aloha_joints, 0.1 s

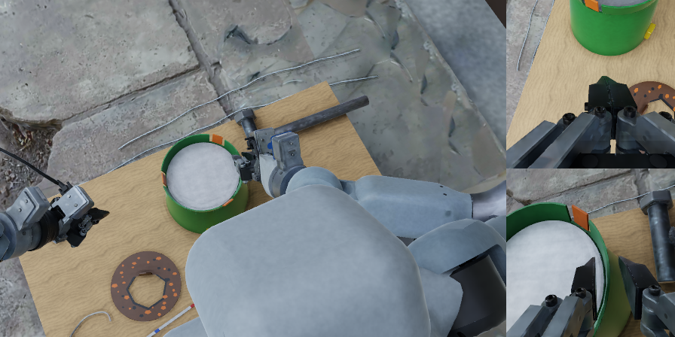R joints -53 42 -20 123 84 -13 57, 431 -120 287, 67 17 -72, -3 -97 -25, 21. L joints -13 -16 69 -108 -46 21 38, 409 166 348, 16 -59 -79, -97 -25 -1, 0. Camera -29 67 1481, 33 -16 -93, -43 -90 0
[-0.221, -0.277, 1.204, -1.891, -0.800, 0.368, 0.662, 0.00, -0.919, 0.737, -0.343, 2.153, 1.462, -0.235, 0.996, 0.21]

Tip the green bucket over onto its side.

[-0.221, -0.277, 1.204, -1.891, -0.800, 0.368, 0.662, 0.00, -0.912, 0.748, -0.347, 2.130, 1.457, -0.237, 0.983, 0.17]
